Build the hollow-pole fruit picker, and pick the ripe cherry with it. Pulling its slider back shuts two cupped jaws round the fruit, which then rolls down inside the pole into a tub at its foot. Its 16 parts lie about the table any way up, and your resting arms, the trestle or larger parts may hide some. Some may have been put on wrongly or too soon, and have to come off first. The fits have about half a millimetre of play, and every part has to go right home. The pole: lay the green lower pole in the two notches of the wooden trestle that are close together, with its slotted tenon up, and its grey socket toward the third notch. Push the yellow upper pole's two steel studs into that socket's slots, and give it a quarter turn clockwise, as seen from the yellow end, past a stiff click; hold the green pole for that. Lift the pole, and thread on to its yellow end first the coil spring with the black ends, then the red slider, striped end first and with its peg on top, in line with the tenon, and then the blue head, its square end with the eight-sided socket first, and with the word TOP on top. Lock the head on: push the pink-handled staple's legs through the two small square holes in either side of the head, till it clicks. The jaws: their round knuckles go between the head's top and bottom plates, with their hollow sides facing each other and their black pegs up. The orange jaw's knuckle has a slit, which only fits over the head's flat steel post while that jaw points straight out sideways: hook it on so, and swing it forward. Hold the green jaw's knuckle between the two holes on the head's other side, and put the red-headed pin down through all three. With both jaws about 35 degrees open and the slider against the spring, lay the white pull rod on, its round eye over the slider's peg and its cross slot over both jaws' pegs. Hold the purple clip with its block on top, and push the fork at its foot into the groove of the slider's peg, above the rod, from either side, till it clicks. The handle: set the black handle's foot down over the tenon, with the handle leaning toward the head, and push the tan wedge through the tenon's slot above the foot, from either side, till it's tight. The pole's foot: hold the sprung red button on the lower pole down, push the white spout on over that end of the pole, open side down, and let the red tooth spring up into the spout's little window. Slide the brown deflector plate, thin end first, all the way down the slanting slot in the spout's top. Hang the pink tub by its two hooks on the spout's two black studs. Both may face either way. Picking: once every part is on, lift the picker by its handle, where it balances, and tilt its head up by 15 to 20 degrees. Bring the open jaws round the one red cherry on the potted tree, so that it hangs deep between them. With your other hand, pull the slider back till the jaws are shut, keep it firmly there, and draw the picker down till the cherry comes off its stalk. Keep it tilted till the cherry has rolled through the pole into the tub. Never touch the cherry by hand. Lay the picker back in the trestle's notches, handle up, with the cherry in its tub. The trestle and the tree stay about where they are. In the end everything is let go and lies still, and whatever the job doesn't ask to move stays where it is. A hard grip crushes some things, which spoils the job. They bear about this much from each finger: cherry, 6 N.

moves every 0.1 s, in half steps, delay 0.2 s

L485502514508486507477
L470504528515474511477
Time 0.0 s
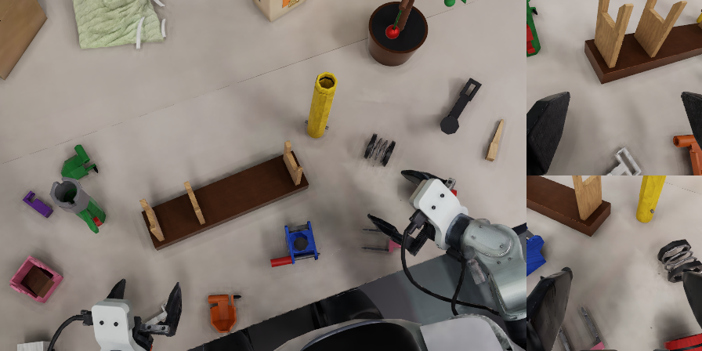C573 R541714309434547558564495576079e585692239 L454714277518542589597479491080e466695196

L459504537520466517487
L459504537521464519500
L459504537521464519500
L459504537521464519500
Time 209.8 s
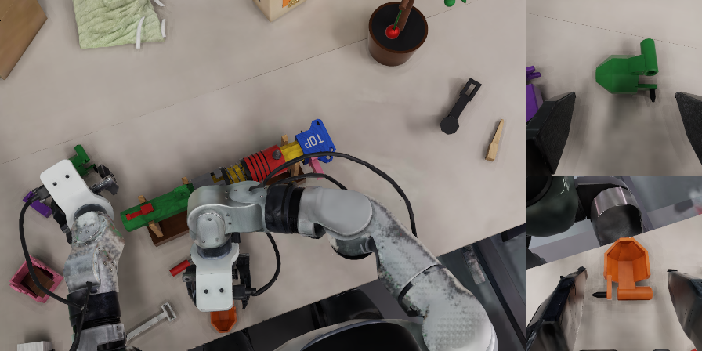C573 R481725268502578437400501498057e522676290 L421725321462562569585494552071e447692245

R492492506
R494494504
R497498503
hold
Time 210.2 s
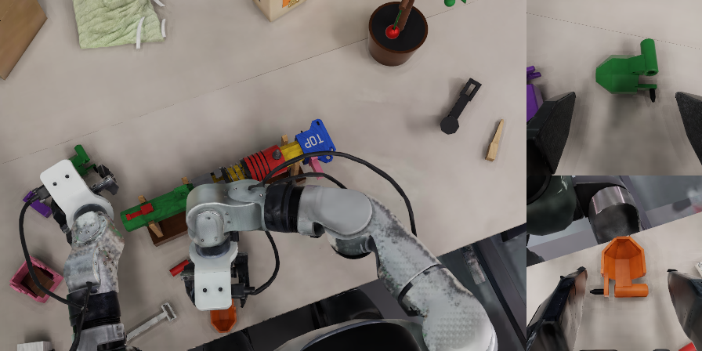C573 R480724269501578438400500498057e522676290 L421725321462562569585494552071e447692245

hold
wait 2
R501504498 L497504503500502500500
R502510494500498500500 L495506509500504500500
R502514492 L492508512500506500500
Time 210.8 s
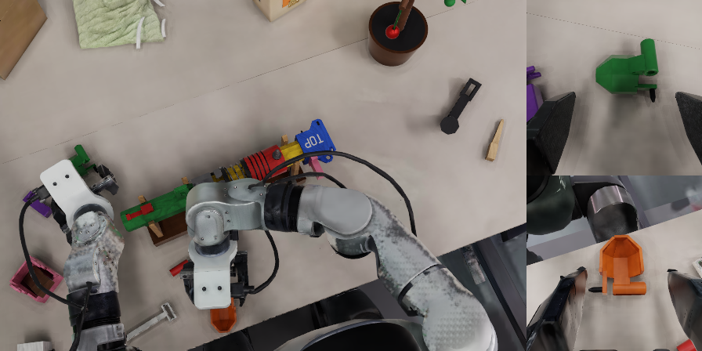C573 R480724269500579438400500499057e522676290 L421725321462562569585494552071e447691246

R505518491 L493510515500506500500
R507518492499498497500 L496512513501508498500
R507518492 L496512513501506498500
R505518491e491498495 L498512514
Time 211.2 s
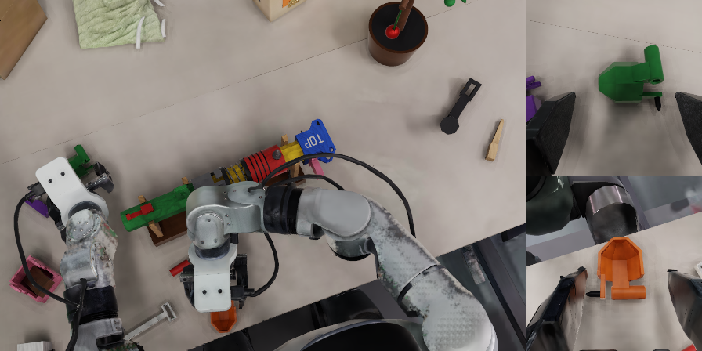C573 R480726268501578438400499498057e522677289 L419726323464561570586493550071e447691247

R503518490e493494496 L498512514
R502516486 L498514514
R502516486 L496514511
R504514489 L498514512
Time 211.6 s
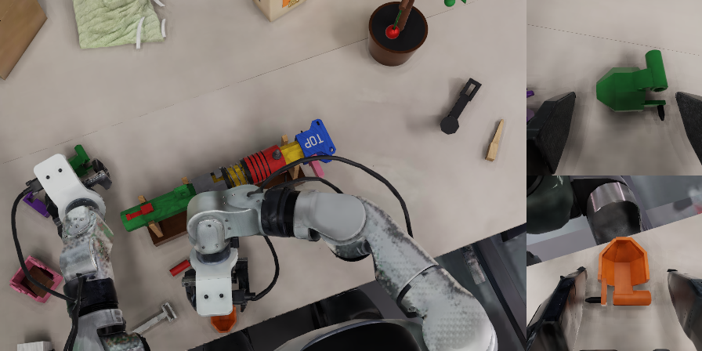C573 R480729266502579438400500497057e521677289 L418728325465561571587493549071e448690250

R504516487 L498512514
R504516487 L498512514
R504518487 L496514513
R504514489 L497512510
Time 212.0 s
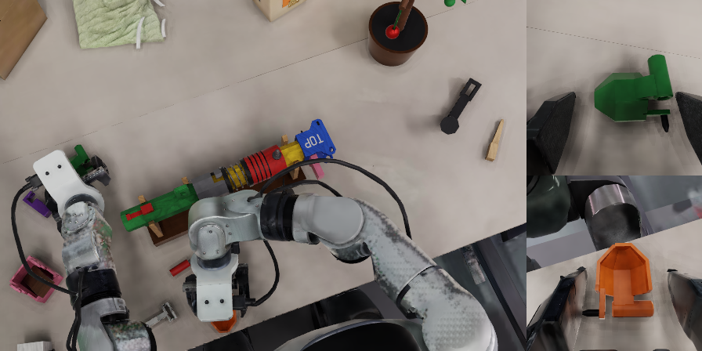C573 R480731265501578438400499498057e521678288 L417730327465561571587492549071e450689254

R504510493 L501508504
R503506497 L502506501
R505506497 L507502504
R505506497 L507502504
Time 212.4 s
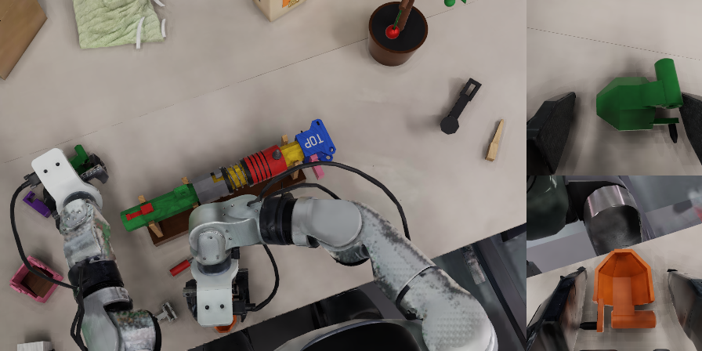C573 R480732264501578438400499497057e520678287 L416731328465561571587493549071e451688257

R505506497 L507502504
R503504499 L505500504
L503500503
hold
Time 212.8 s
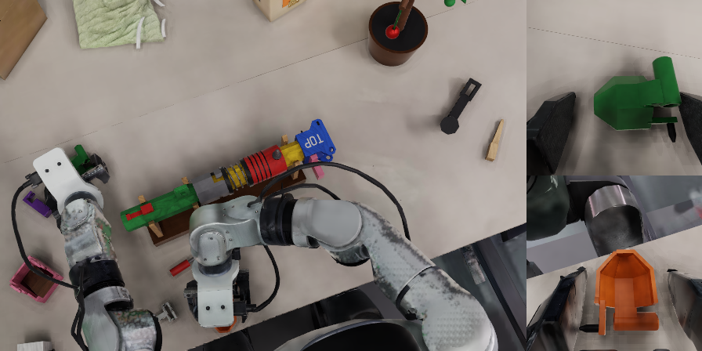C573 R480732263502578438400500497057e521679287 L417731328465561571587493549071e451688257

hold
hold
R500500500500500500460 L500498500499500502460
R500500500500500500460 L500500500500500500460
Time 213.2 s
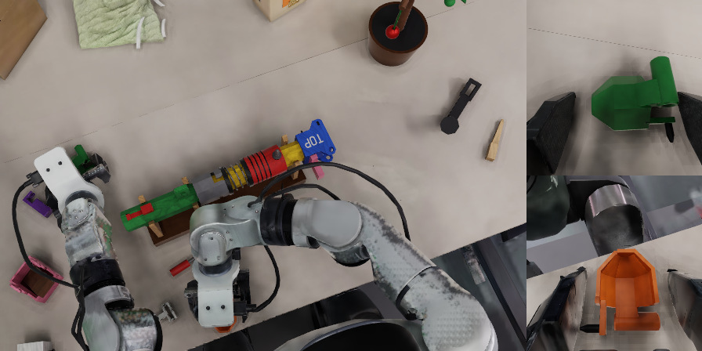C573 R480733264502578438400500498057e521679287 L417731328465561571587493549071e451688257

R500500500500498500460 L502500501500502500460
R500500500500498500461 L501502498500500500460
R500500500500500500461 L498500499500500500460
R500500500500500500461 L498500499500500500460
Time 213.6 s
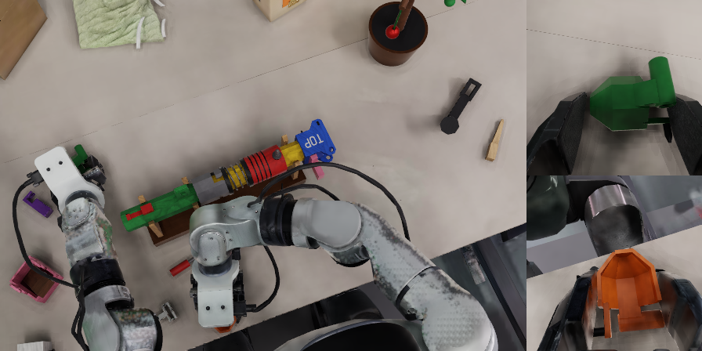C573 R480733263502578438400500497040e520679287 L417731328466561571587493548055e451688257

hold
hold
hold
hold
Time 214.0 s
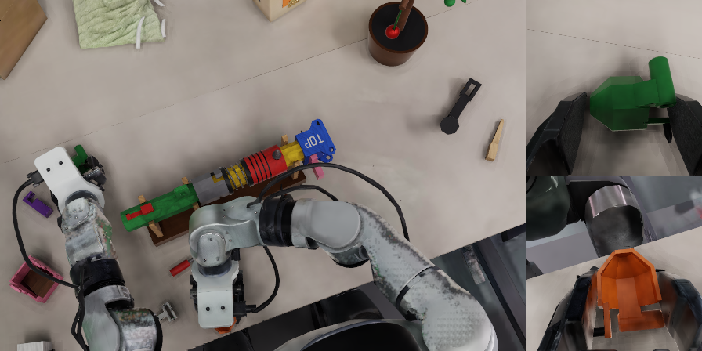C573 R480733263502578438400500497040e522678289 L417731328466561571587493548055e450688255

R505462512493508502490 L504478489
R507424523489516503490 L507454477
R510416516477526505490 L526438477501506498490
R509430499470530507490 L540430486503510497490
R510448495468534508490 L545432491503516499490
R509452497468534508490 L547436492503520499490
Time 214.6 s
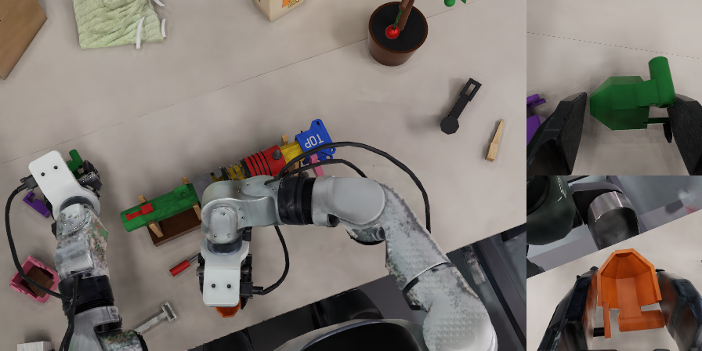C573 R483722269492573432401499511040e529674294 L418723324466562571588496547055e446688249

R509454497467534510490 L547440496504522501490
R509454499467536510490 L547446496504524501490
R508456501469536511490 L547448498503524503490
R508458502469536511490 L545450498501524503490
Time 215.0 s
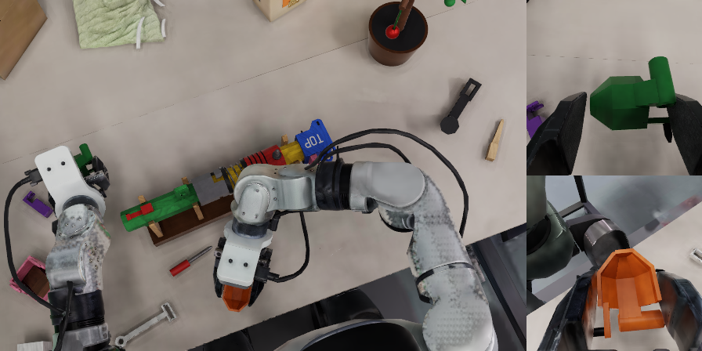C573 R486716270473559424406500534040e541674298 L426712323474560576594497535055e443685245

R510458503469536511490 L546448500501524503490
R509458505469536511490 L544446502504524501490
R509460505469534511490 L545450498502526501490
R509462505469534511490 L546452496502524501490
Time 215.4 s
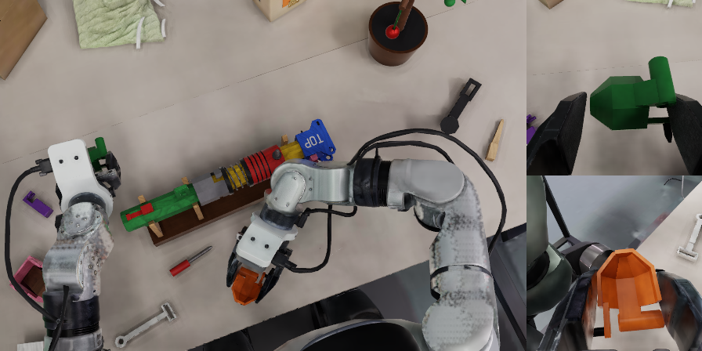C573 R489712272453545424416504555040e553675298 L433704323483559579598501521055e441682244

R510464508469534511490 L546456494501524503490
R511464510468534513490 L547460492502524501490
R511466510470534515490 L545464490502526501490
R513466513470536515490 L548468488502526501490
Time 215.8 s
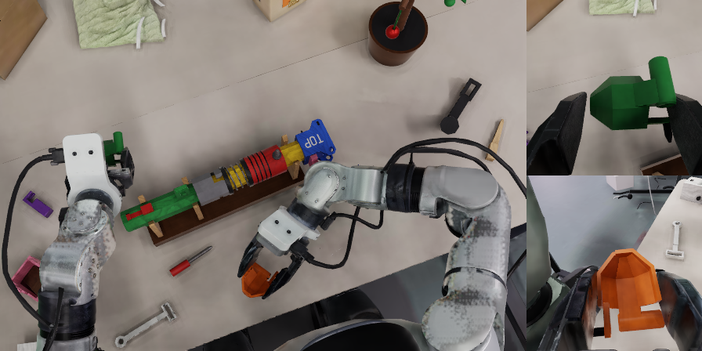C573 R492708274435530430430513570040e563677295 L441697323494559581600503506055e440678244

R512468514470534515490 L549472486502524501490
R514470515470534515490 L549476484500524500490
R513472517470534515490 L550480483500524500490
R517474518470534515490 L549482480500524500490
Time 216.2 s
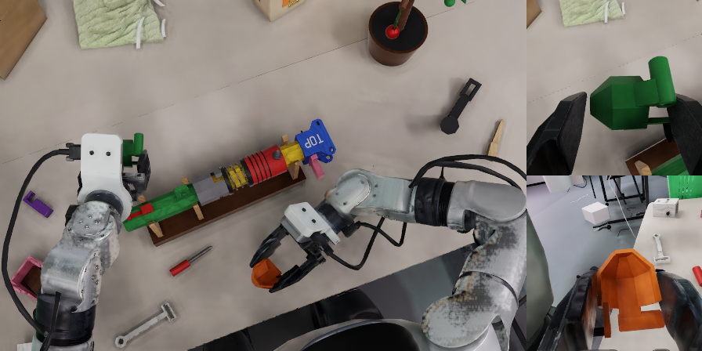C573 R495705276419513442446523581040e571679290 L449693320505559581599505490055e439676243

R517476518470534515490 L552488477500526500490
R519478519470534515490 L550490476500526500490
R519480519470534515490 L550492476500524500490
R519480521470534515490 L550496476498524499490e502506501
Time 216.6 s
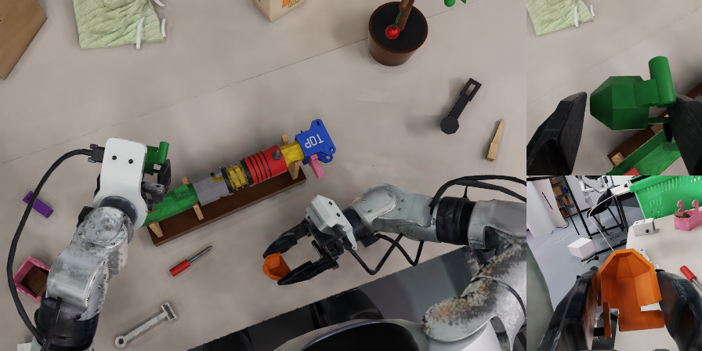C573 R499703279409499460462535585040e577681284 L458691317517559579596506474055e439675242

R520484523470536515490e526514458 L552498475496524499490
R522486524468534515490e524514457 L550496476498524499490
R524486524470534515490 L548496476498524499490
R523484526470534515490 L552496475498524499490
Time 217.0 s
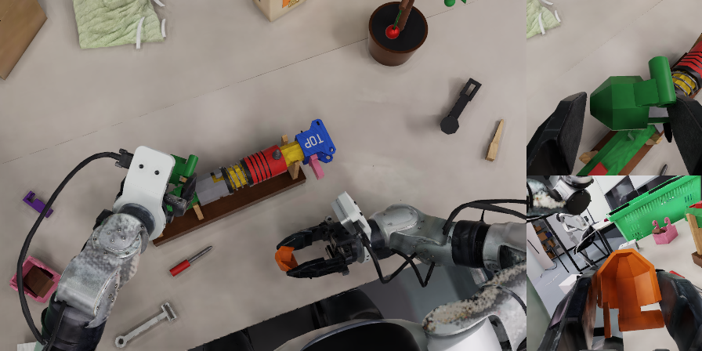C573 R503703282403486482477550583040e582683278 L467691313528561574591506460055e439675243

R527488528470534514490 L554500476496524499490
R530492531468534513490 L555504474494524498490
R532494531468532513490 L555508474494524498490
R533494534466532514490 L555510474494524498490
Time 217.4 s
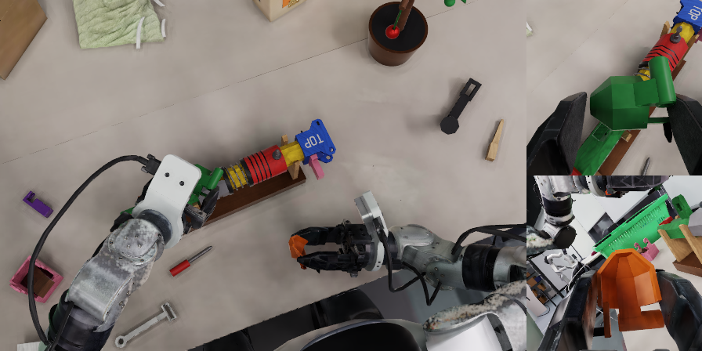C573 R507702287403478505490564576040e585685272 L477690309538562568584507447055e439675244

R534496536467532512490 L555514474495524496490
R538498540467532512490 L553518473495524496490
R541500547465532512490 L552526470495524496490
R546504553463530511490e514496469 L550532470495524496490
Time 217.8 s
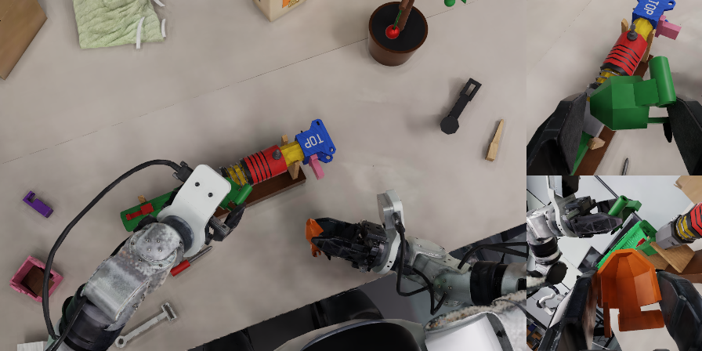C573 R513702294408475529499577563040e587685267 L487693304549564559575504434055e440676246

R550508560463528511490e513500460 L545538472497520497490
R550508567465524512490 L540540475497518495490
R535502553477516507490 L526530483497512495490
R533500555477512505490 L523528488499508496490
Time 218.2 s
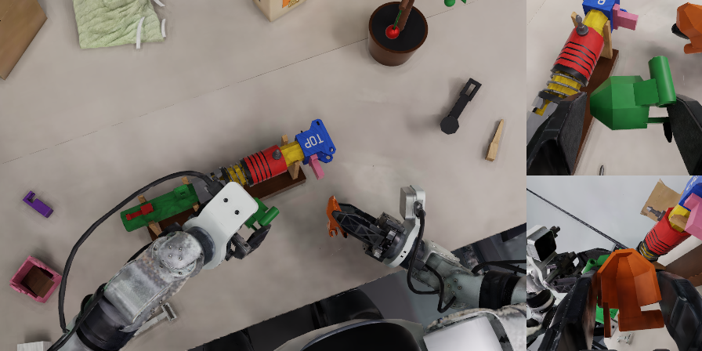C573 R522705304416479551504590544040e589686261 L495700298557565550565501424055e441679246

R532502563473512504490 L523534487499508496490
R533504561473512506490 L522534484497508495490
R526502567476506503490 L519532487499508496490
R519502571474500502490 L521530488499510496490
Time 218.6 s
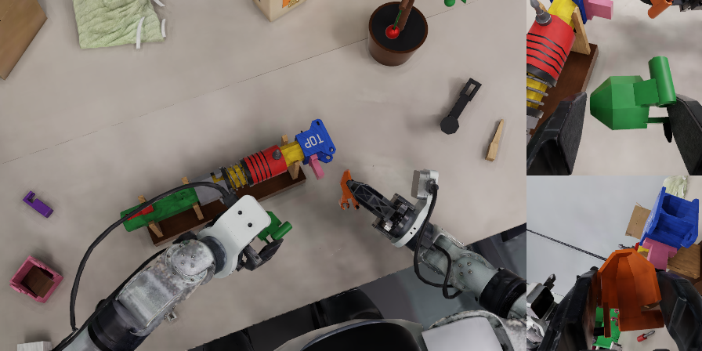C573 R527706315422484561503596529040e586691256 L499706295561565545560498420055e442683245

R516504579472498501490 L521534486499510496490
R514506553479498500490 L516522490499506496490
R511506552481494500490 L516524490499504496490
R504506560479492500490 L518528489497506495490
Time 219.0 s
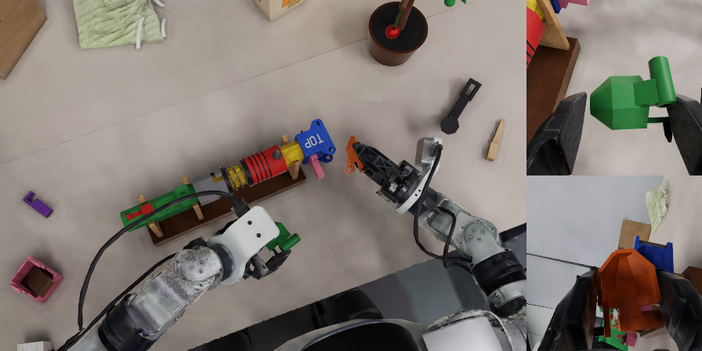C573 R529706328423492563502599515040e580697261 L502711293565564541556497417055e443686243

R501504576476490503490 L519536485497508495490
R504510552481492500490 L514526490499506497490
R498514550479492500490 L514526490499504497490
R492512556477490499490 L516530488497506495490
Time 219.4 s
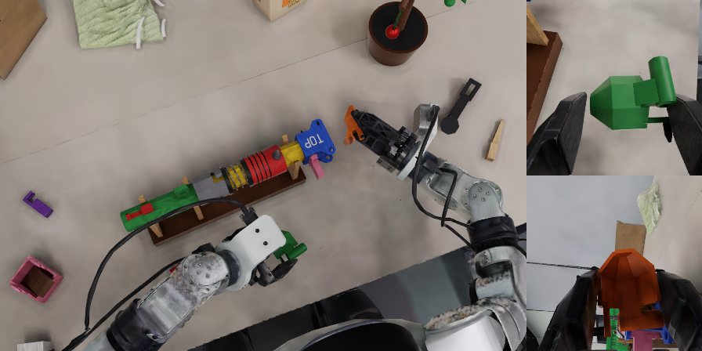C573 R528707340420497560500600504040e574695273 L505717290567564537552495415055e444688242

R487510565477490501490 L517536487497506495490
R498520546479492500490e431422597 L513528492
R493532517482496496490 L510524495
R485536495487498494490 L508522496499502497490
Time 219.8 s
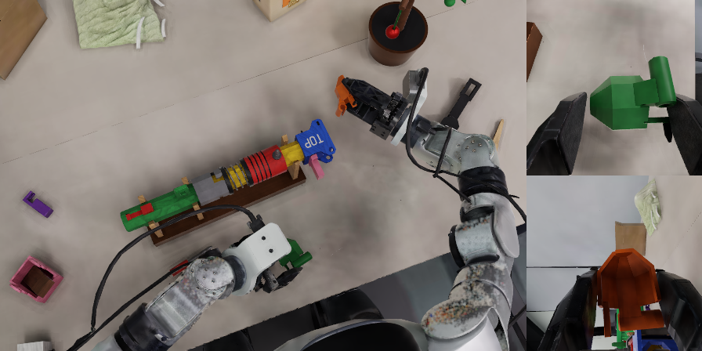C573 R524705352416500555497600495040e567687288 L507722288569564534548494413055e445690241

R477522494495498496490e493514496 L505522497
R473504500e505524485 L505518497
R476496503 L505514497
R485490506503500497490e512524483 L505510497
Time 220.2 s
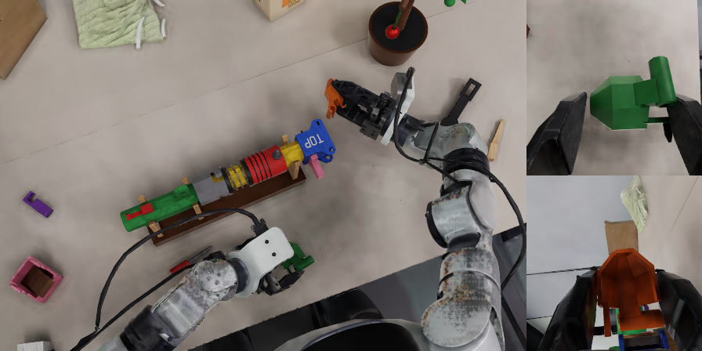C573 R520712350416506553499599487040e560684293 L508726288569564533547494412055e446692241

R489484507e510512489 L505508497
R485480508 L505508497
R482486505 L505508497
R482488505 L505508497
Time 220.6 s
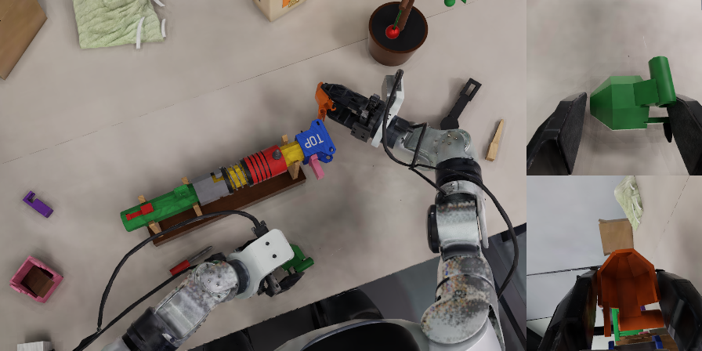C573 R518713350416508553501599486040e560688290 L508727288569564533547494412054e446693240

R489488503 L505506497
R494484504 L505502497
R499484504 L505500497
R499484504 L505500497
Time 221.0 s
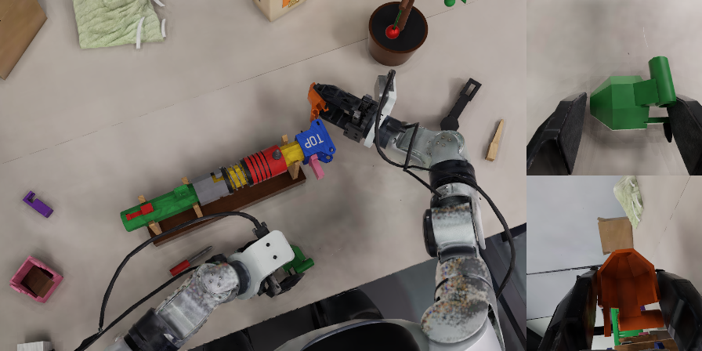C573 R515713350416509553501599486040e560689290 L508729288569564533547494412054e447693240

R499486504 L505500497
R499486504 L504500499
R499488504
R501494503
